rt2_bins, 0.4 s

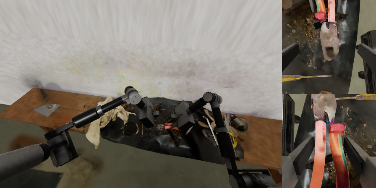R 573 -189 136, 3 50 -87, 100 -5 0, 38. L 572 -99 165, -2 -50 -86, -100 5 0, 79. Base. Camera 143 1 804, 73 -1 -68, -1 -100 0

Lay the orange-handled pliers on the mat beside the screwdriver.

0 128 128 128 128 128 128 173 128 123 119 129 127 126 79 128 128 128
